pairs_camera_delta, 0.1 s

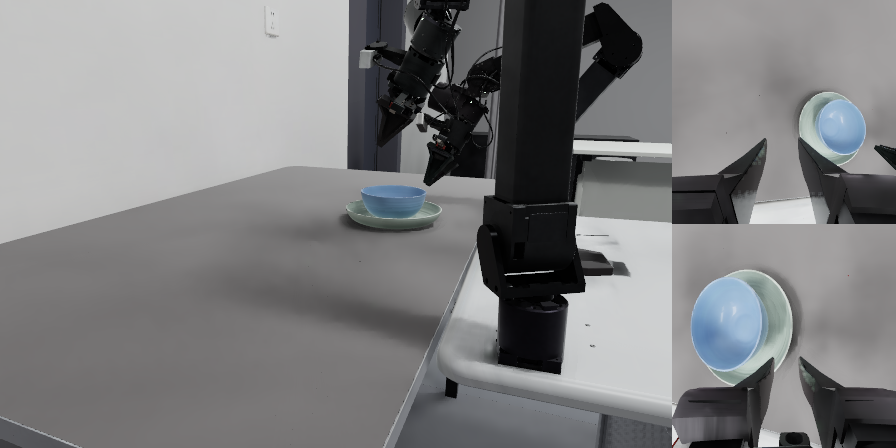R 208 -98 1037, -49 87 8, 37 12 92, 27. L 80 -143 762, -38 73 56, 33 -46 82, 32. Camera 247, 0 -97 -26

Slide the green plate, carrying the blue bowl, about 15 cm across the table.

R: position x=+0 y=+0 z=+0 rotation rx=+0.0 ry=+0.0 rz=+0.0 grip=-1 | L: position x=-9 y=-13 z=-60 rotation rx=-2.6 ry=+0.8 rz=+0.4 grip=+1
